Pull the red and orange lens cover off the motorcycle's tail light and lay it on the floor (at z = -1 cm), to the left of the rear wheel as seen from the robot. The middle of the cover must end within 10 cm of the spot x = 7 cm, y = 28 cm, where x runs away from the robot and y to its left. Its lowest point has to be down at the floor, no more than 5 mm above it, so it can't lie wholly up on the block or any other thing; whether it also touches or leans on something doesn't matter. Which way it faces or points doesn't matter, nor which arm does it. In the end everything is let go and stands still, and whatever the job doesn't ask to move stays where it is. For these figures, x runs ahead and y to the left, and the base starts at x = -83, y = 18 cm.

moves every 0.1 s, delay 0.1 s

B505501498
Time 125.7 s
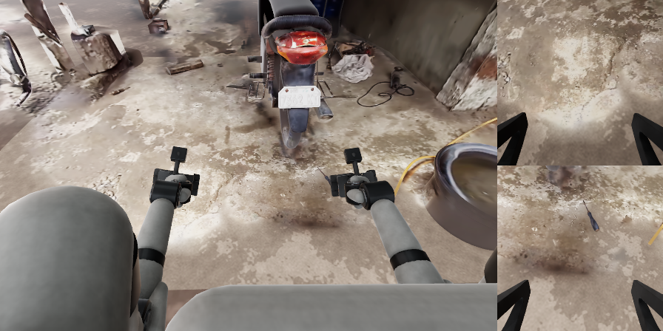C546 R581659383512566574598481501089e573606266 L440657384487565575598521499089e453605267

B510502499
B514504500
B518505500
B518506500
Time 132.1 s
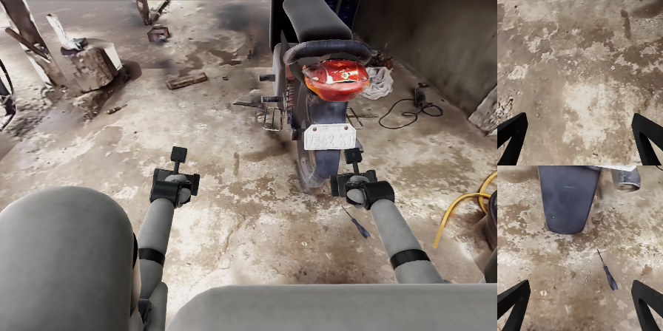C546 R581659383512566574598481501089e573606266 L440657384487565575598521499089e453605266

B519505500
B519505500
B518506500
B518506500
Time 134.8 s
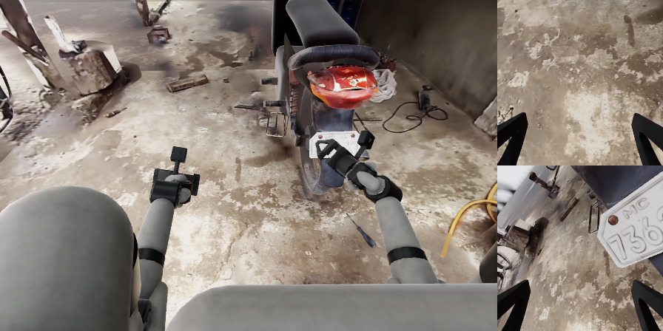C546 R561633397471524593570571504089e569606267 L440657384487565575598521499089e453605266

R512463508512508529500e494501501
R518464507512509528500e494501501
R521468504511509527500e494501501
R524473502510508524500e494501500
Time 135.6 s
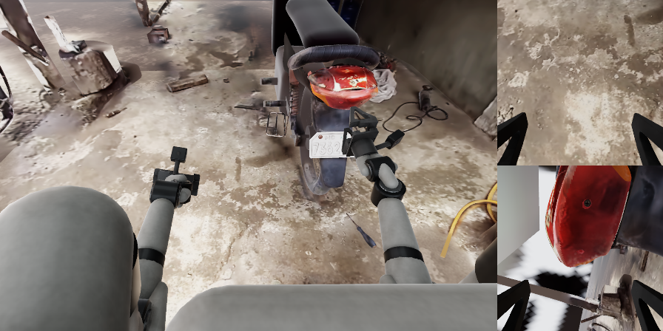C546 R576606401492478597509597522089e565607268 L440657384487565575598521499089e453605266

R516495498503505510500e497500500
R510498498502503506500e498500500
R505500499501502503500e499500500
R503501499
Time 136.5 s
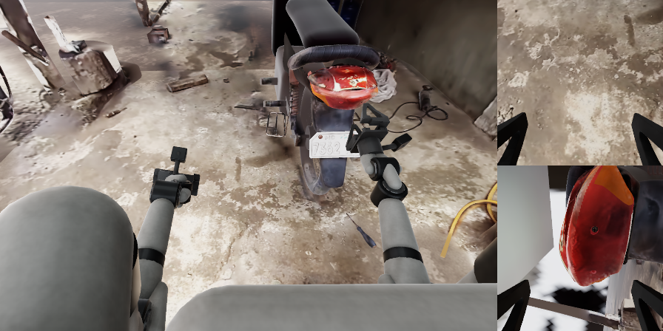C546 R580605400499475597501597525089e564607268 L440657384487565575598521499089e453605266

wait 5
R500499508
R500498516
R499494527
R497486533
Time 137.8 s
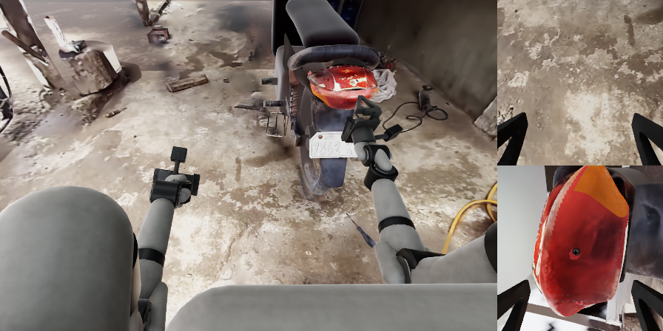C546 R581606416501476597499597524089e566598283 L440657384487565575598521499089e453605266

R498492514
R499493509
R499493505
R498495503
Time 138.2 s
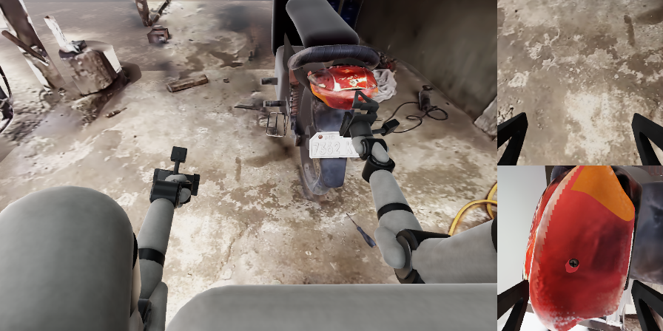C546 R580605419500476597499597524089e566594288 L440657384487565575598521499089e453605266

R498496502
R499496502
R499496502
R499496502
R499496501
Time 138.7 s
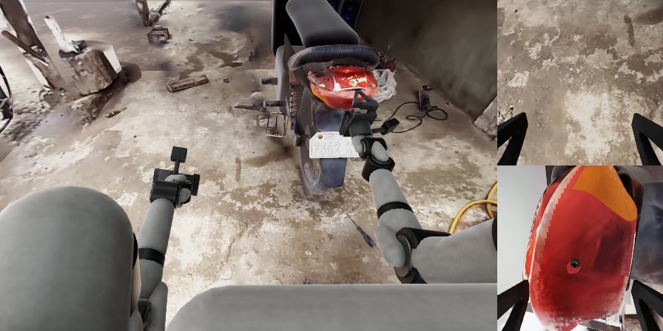C546 R580604420500475597500597525089e566593288 L440657384487565575598521499089e453605266

R499498501
R500498501
R500498500
R499498500
hold
R500499500500499500492
R500499500500499500492
R500499500500500500485
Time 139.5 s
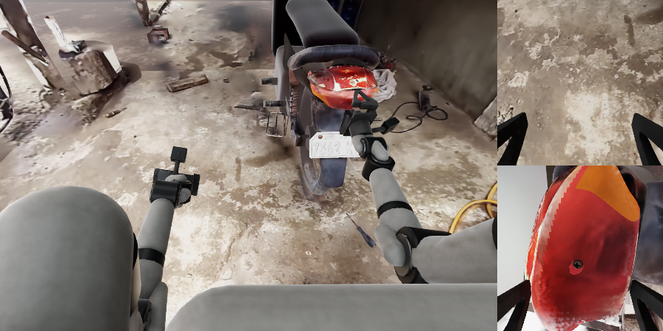C546 R580604420500475597500597525084e566593288 L440657384487565575598521499089e453605266

R500499500500500500485
R500499500501500500485
R500499500501500500492
R500499500500500500492
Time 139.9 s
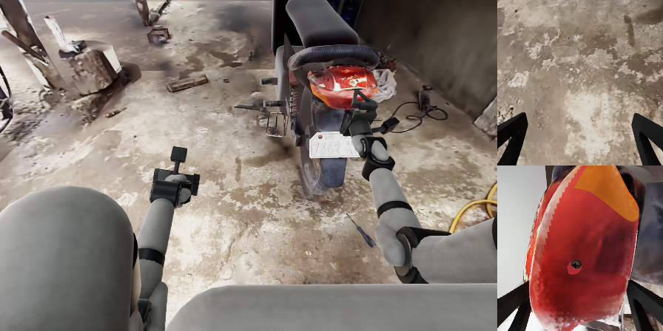C546 R580605420500475597500597525080e566593288 L440657384487565575598521499089e453605266

R501498498500500500492
R500497496
R500497494
R500497492
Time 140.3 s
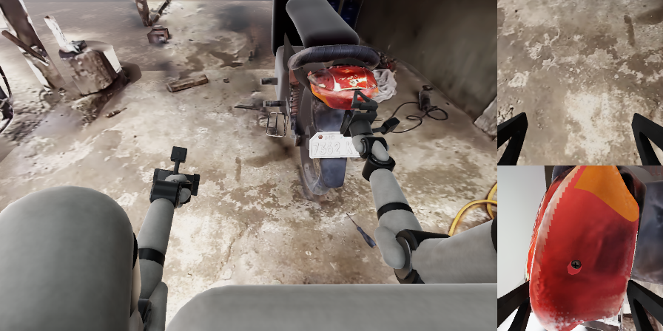C546 R580604418500476597500597524080e566595287 L440657384487565575598521499089e453605266

R500497493
R499498494
R500498497
R500498499
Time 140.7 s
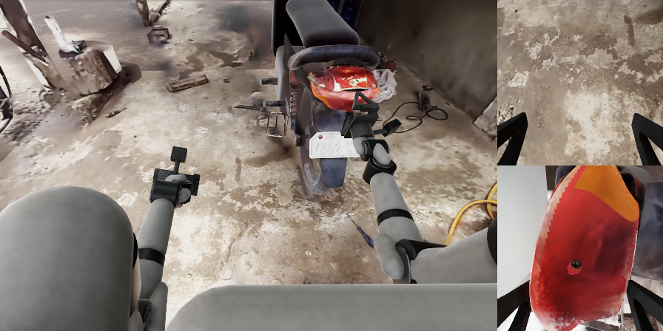C546 R580604416500476597500597524080e566597284 L440657384487565575598521499089e453605266

hold
hold
hold
hold
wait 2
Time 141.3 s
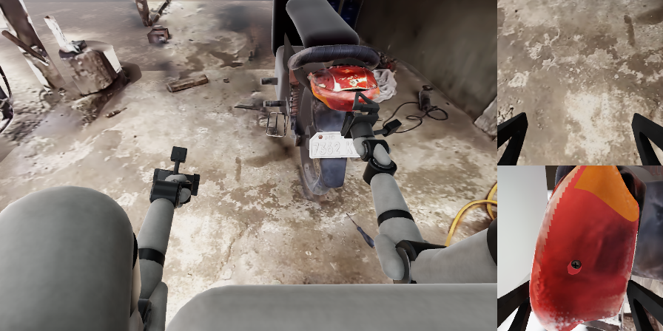C546 R580604416500476597500597524080e566597284 L440657384487565575598521499089e453605266

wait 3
R499501500500499500514
R500503500500499500510
R500506501498499500508
R500511501496500500500
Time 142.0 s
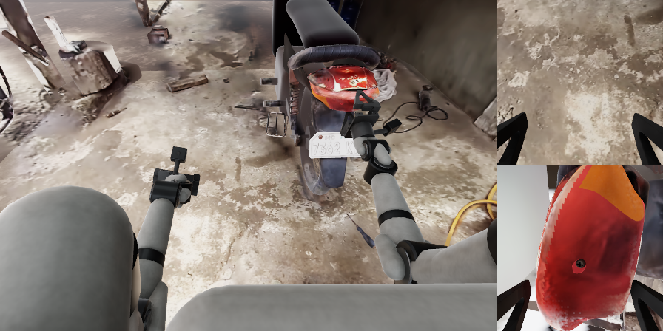C546 R580603416499475597499597525088e566597284 L440657384487565575598521499089e453605266

R500512501496500500500
R500513501495500500500
R500515501494500500500
R500513501494500500500
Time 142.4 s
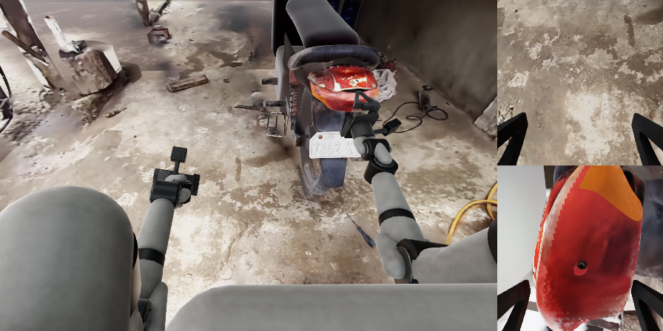C546 R580605417499478598499598522088e566596285 L440657384487565575598521499089e453605266

R500511501495500500500
R500509501496500500500
R500508501
R500508500
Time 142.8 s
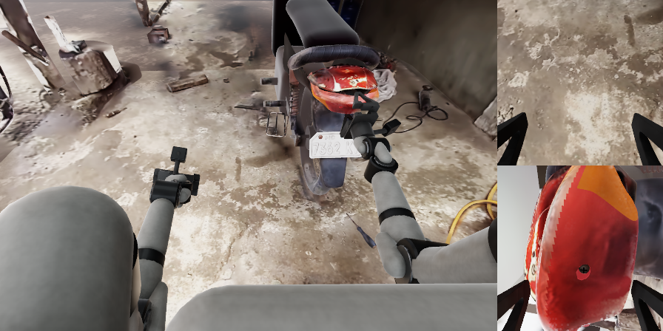C546 R580605417499481598499598519088e566596285 L440657384487565575598521499089e453605266

R501509500
R501508499
R500505499
R500502500
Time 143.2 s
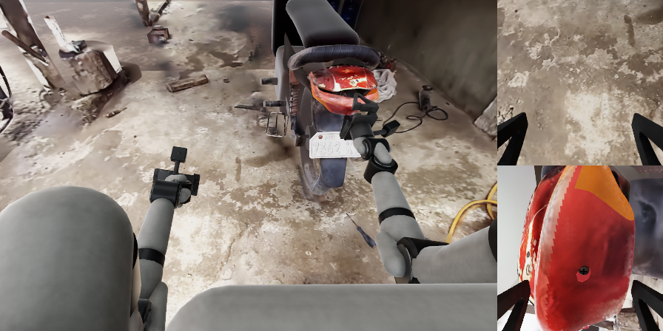C546 R580607417499482598499598518088e566596285 L440657384487565575598521499089e453605266

R500502500
R500502500
R500501499495500499500
R500501498491500499500
R500496501494500500500
R500499503
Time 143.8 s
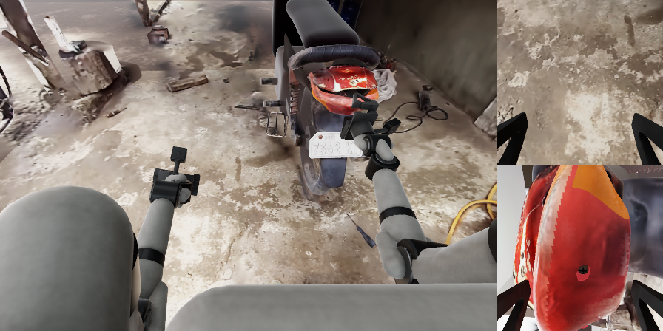C546 R580606418498490599500600510088e566596285 L440657384487565575598521499089e453605266

R500502505
R500500507
R501497507
R501496506
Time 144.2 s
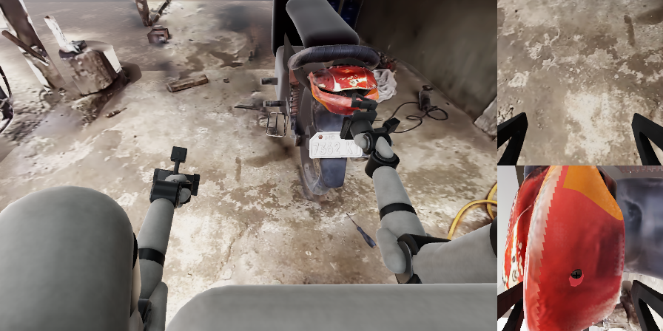C546 R580608419498492600500600508088e566595286 L440657384487565575598521499089e453605266

R500498503
R500498501
hold
hold
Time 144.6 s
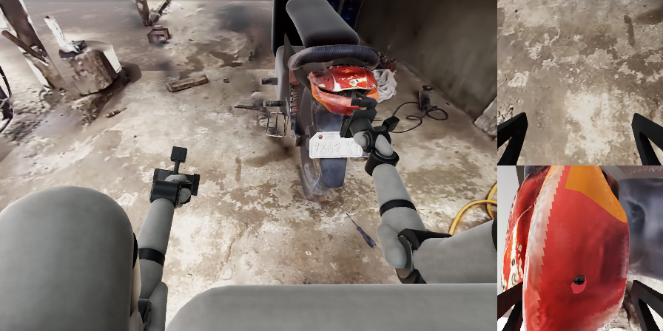C546 R580608420498492600500600508088e567594287 L440657384487565575598521499089e453605266

hold
R500499500501500500492
R500499500500500500492
R500500500500500500485
R500500500500500500485
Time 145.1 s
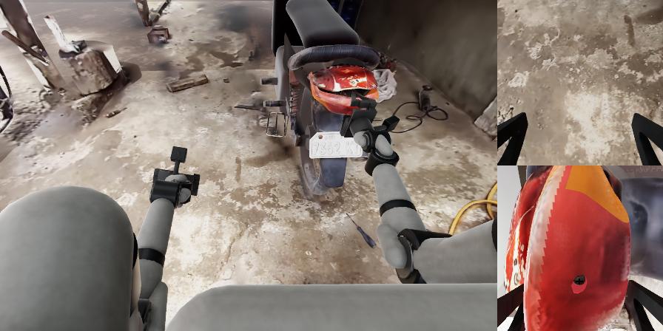C546 R580608420498491600500600509079e567594287 L440657384487565575598521499089e453605266

R500500500500500500485
R500500500500500500492
R500500500500500500492
R500500500500500500492
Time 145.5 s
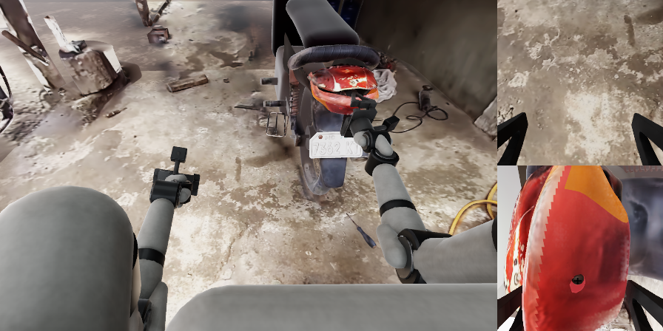C546 R580608420498491600500600509079e567594287 L440657384487565575598521499089e453605266

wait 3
R500500496
R500499491
R500497485
R501496483
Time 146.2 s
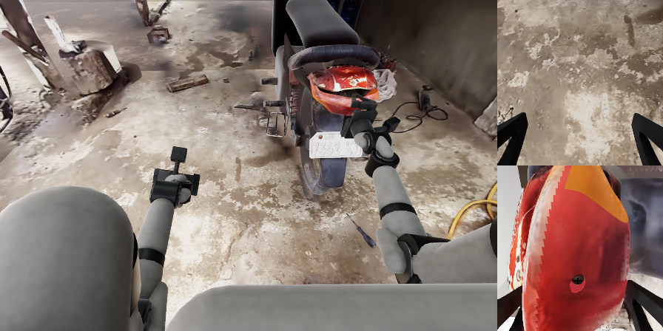C546 R580608417498492600500600508079e566597284 L440657384487565575598521499089e453605266

R501496479
R500497477
R501497472
R501500467
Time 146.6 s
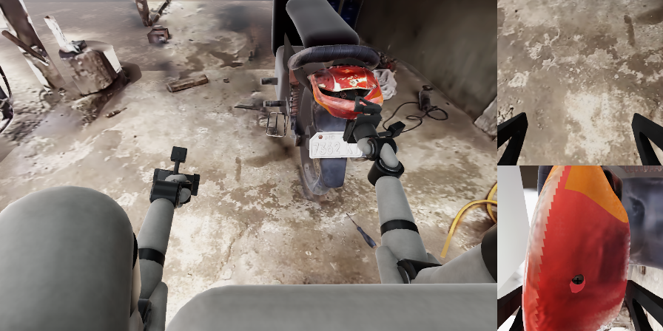C546 R579606409498491600500600509079e565603275 L440657384487565575598521499089e453605266

R501501461
R502502458
R502503453499499500490
R501504450499498500490
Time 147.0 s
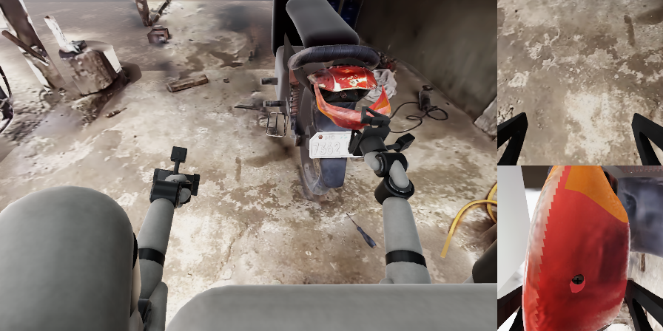C546 R580606393498491600499600509079e563610261 L440657384487565575598521499089e453605266

R497507447498496500490
R493512446497494500490
R480525455496491499490
R470536465495488499490
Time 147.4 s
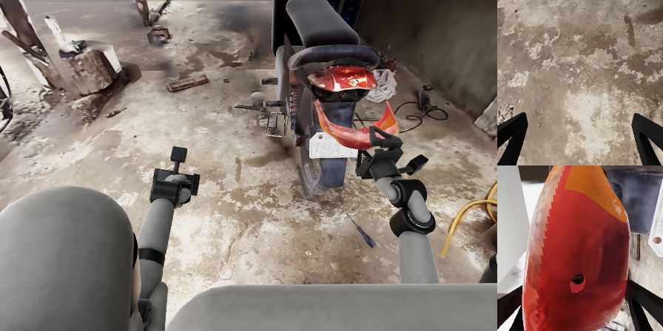C546 R577611374491495599499600505079e563613244 L440657384487565575598521499089e453605266

R459543477494485499490
R455543484495485499490
R455545491495485498490
R455547492494485498490e513497503
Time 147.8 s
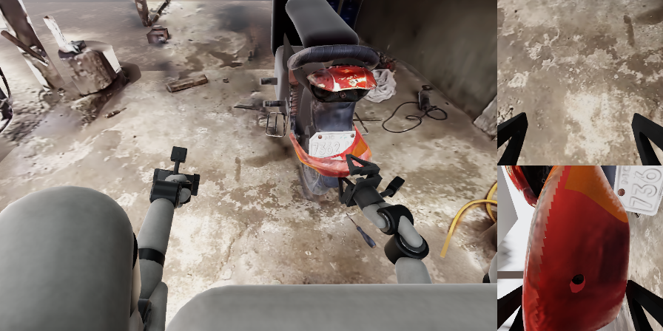C546 R560629367471503596500600497079e565613238 L440657384487565575598521499089e453605266

R458549494494485497490
R459543498496485497490
R463540500496486496490
R465540500496487496490
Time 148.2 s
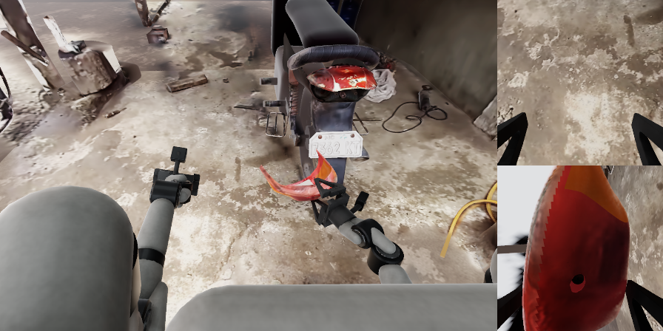C546 R543650364453513587505599488079e569612242 L440657384487565575598521499089e453605266

R470538501496489497490
R473536502496490497490
R476530503497491497490
R476525505499491498490
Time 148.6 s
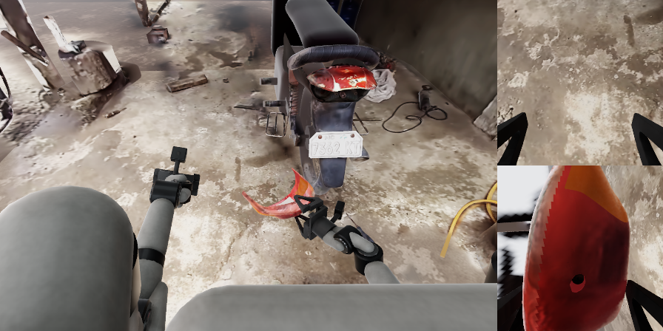C546 R533668362443523579513597481079e570611252 L440657384487565575598521499089e453605266

R479521505499492498490
R481519505499493498490
R483515504499494499490
R483513505499495499490
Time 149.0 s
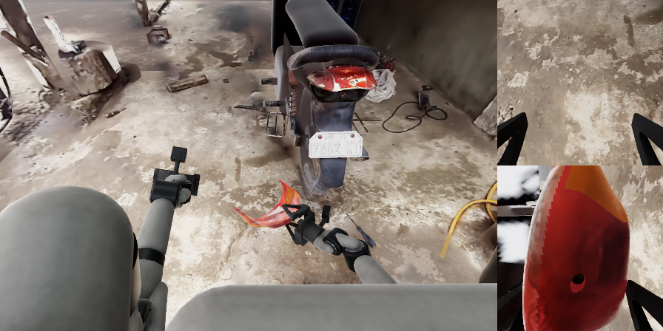C546 R527679362437528572518596479079e568608262 L440657384487565575598521499089e453605266

R485511505500496499490
R486510505500496499490
R491503505
R496496506
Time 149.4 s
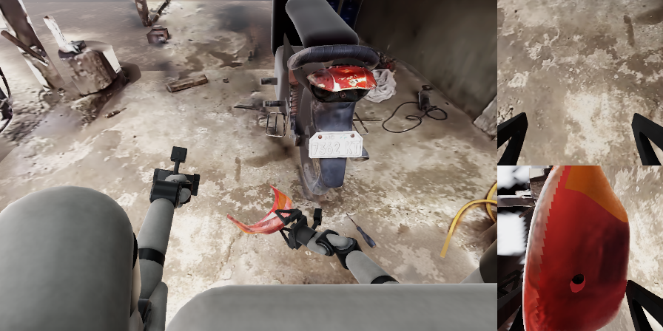C546 R523685362434531568521595476079e566606269 L440657384487565575598521499089e453605266

R498493506
R498494505
R498494505
R498495504
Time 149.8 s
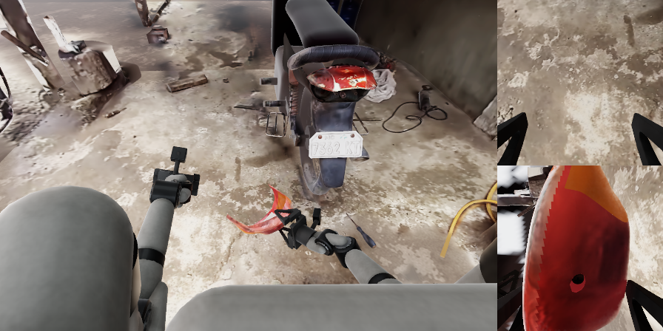C546 R523684362434531568521595477079e566605270 L440657384487565575598521499089e453605266

R498496503
R499498501
hold
hold
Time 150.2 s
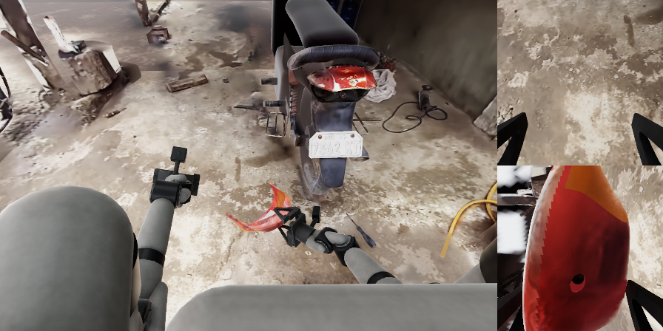C546 R522683363433530568520596479079e566606271 L440657384487565575598521499089e453605266

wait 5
R500508499e500506501 L500507500e500507500
R500515500e500513501 L500513500e500514500
R501521499e500519501 L500519500e500520500
R501523500e500522501 L500522500e500522500
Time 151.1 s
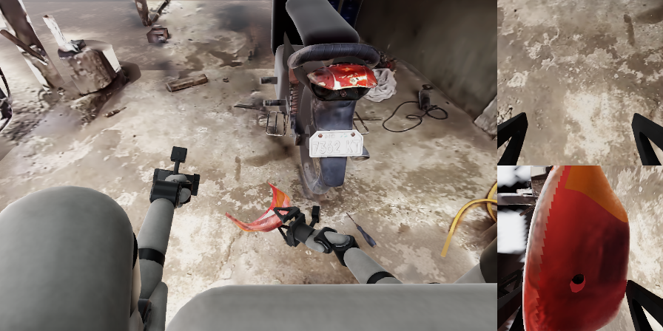C546 R522683363433530568521596479079e566605271 L440657384487565575598521499089e453605266

R502523500e500522501 L500523500e500523500
R502523500e500522501 L500523500e500523500
R501523500e500522501 L500522500e500523500
R501524499e500522501 L500522500e500523500
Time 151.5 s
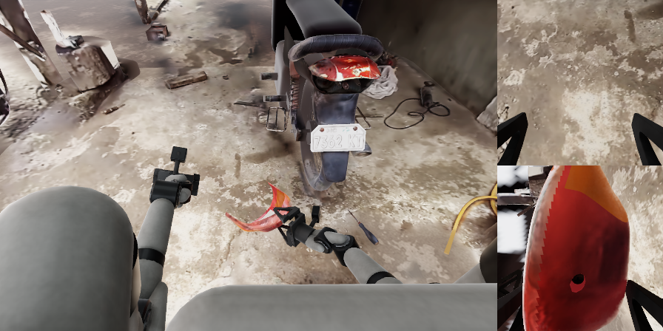C546 R522683363433530568521596479079e566605271 L440657384487565575598521499089e453605266

R502524500e500522501 L500523500e500523500
R502523500e500522501 L500523500e500523500
R501523500e500522501 L500523500e500523500
R501523500e500522501 L500522500e500523500
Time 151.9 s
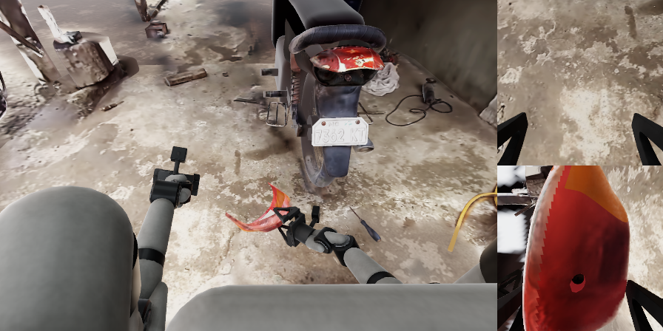C546 R522683363433530568521595479079e566605271 L440657384487565575598521499089e453605266

R501524500e500523501 L501523500e500523500
R501523500e500522501 L500522500e500523500
R501523500e500522501 L500522500e500523500
R502523500e500522501 L501522500e500522500
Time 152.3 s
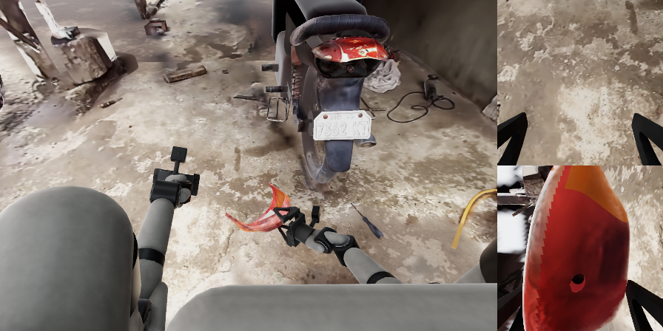C546 R522683363433530568521595479079e566605271 L440657384487565575598521499089e453605266

R502523500e500522501 L500523500e500523500
R501523500e500522501 L500523500e500523500
R501523500e500523501 L501523500e500523500
R501523500e500523501 L501522500e500523500
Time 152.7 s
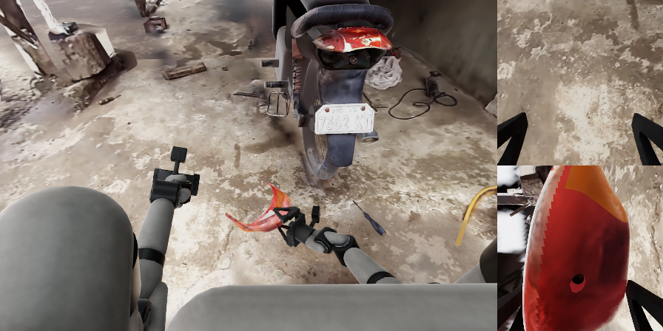C546 R522683363433530568521595479079e566605271 L440657384487565575598521499089e453605266

R501523500e500522501 L500522500e500523500
R502524500e500522501 L500523500e500523500
R502524500e500522501 L500523500e500523500
R501523500e500522501 L500523500e500523500
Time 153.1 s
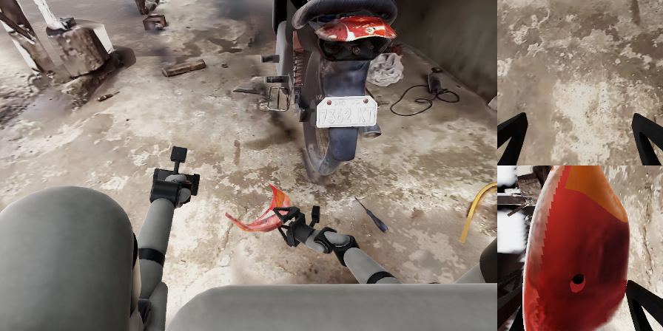C546 R522683363433530568521595479079e566605271 L440657384487565575598521499089e453605266

R501522500e500522501 L501522500e500523500
R501522501e500522501 L501522500e500523500
R502523500e500522501 L500523500e500523500
R502523500e500523501 L500523500e500523500
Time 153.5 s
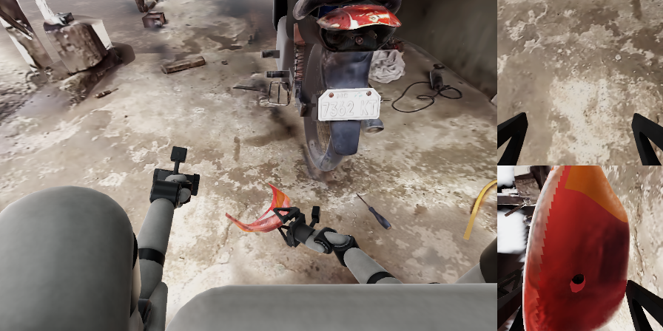C546 R522683363433530568521595479079e566605271 L440657384487565575598521499089e453605266

R501523500e500522501 L501522500e500523500
R501523500e500523501 L501523500e500523500
R502523500e500523501 L500523500e500523500
R501523500e500522501 L500522500e500523500
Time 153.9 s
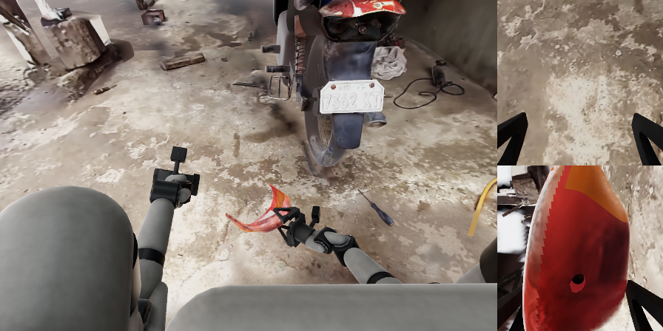C546 R522683363433530568521595479079e566605271 L440657384487565575598521499089e453605266

R501523500e500522501 L500522500e500523500
R502523500e500522501 L500522500e500523500
R501523500e500522501 L500523500e500523500
R501523500e500522501 L501523500e500523500
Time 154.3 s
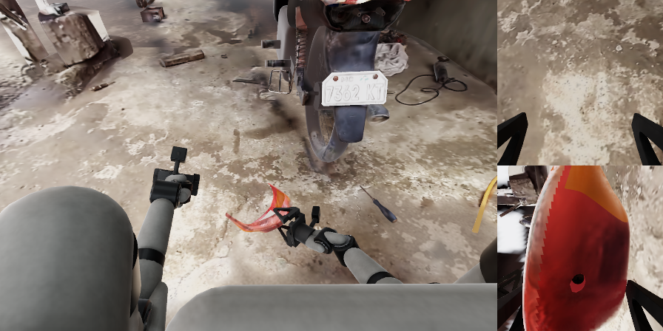C546 R522683363433530568521595479079e566605271 L440657384487565575598521499089e453605266

R501523500e500523501 L501523500e500523500
R501523500e500523501 L500522500e500523500
R502523500e500523501 L500522500e500523500
R502523500e500522501 L500523500e500523500
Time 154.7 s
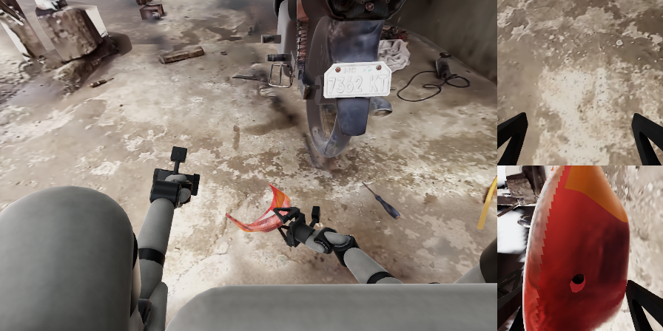C546 R522683363433530568521595479079e566605271 L440657384487565575598521499089e453605266

R501523500e500522501 L501523500e500523500
R501523500e500522501 L501522500e500523500
R501523500e500523501 L500522500e500523500
R501523500e500523501 L500523500e500523500
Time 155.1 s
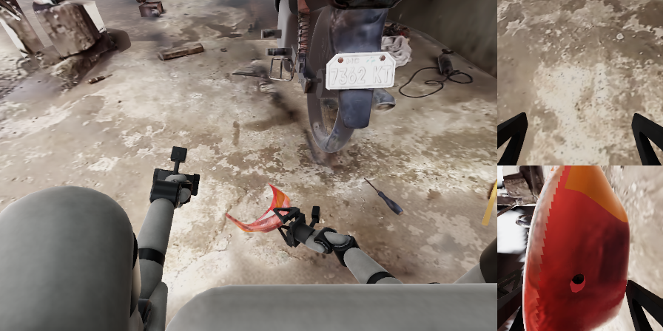C546 R522683363433530568521595479079e566605271 L440657384487565575598521499089e453604266

R502517500e500516501 L500517500e500517500
R502511500e500510501 L500511500e500511500
R501506501e500506501 L501506500e500506500
R501504501e501505500 L501505500e499506500
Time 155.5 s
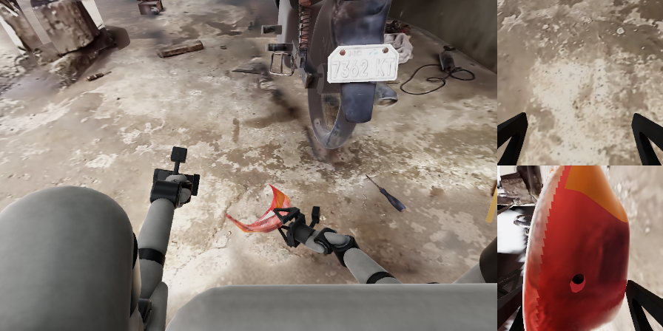C546 R522684363434530568521595479079e565605271 L440658384486565575598521499089e453605266

R499502501e503506499 L501504501e499506500
R500502501e502506500 L500505500e499506500
R503505500e501505500 L500504500e500505500
R504505500e502505500 L500503500e499505499
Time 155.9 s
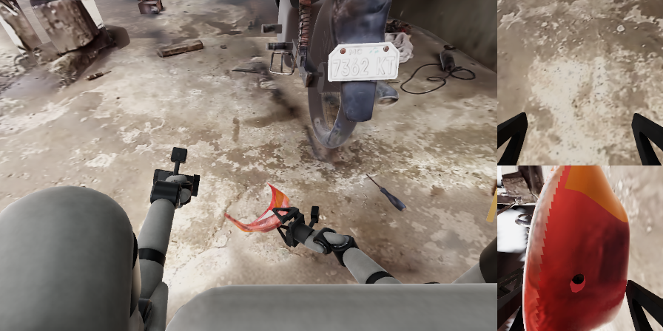C546 R522683363433529569521596479079e565605271 L440658384486565575598521499089e454605266

R501506499e502506500 L501504500e499506500
R500506499e502506500 L500505500e499506500
R503506500e501505500 L500504500e500505500
R502504500e502505500 L500503501e499506500
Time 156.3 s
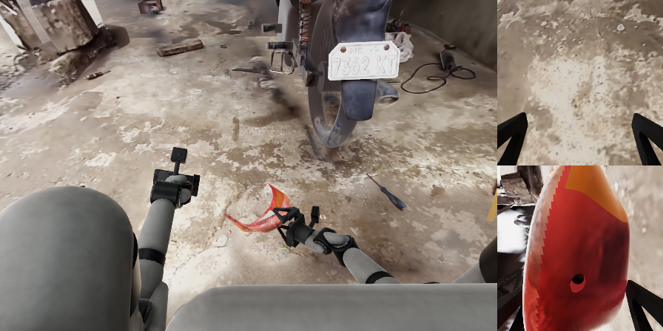C546 R522684363434530568521595479079e565605271 L440658384486565575598521499089e454605266

R500502501e503506499 L501504501e499506500
R501504501e502506500 L500505500e499507500
R505506500e502505500 L500504500e499506499
R501504499e502505499 L500503500e499505499
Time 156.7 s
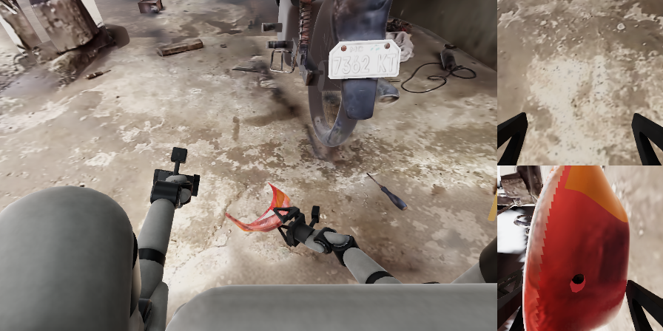C546 R522684364434529569521596479079e565605271 L440658384486565575598521499089e454605266

R500503499e503505499 L500502500e499505499
R501503499e503505499 Le499505499
R501503499e502504499 Le499504500
R504504499e501502500 Le499502500
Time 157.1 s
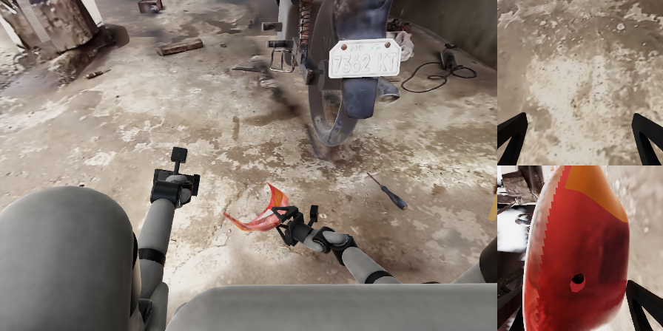C546 R521683364433529568520596480079e565605271 L440658384487565575598521499089e454605266

R502503499
R501503499
R501502498
hold
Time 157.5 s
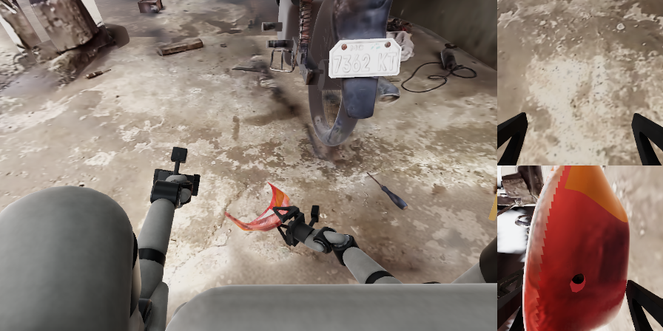C546 R521683364433529569520596479079e565605271 L440658384487565575598521499089e454605266

hold
hold
hold
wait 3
R500501500500500500514
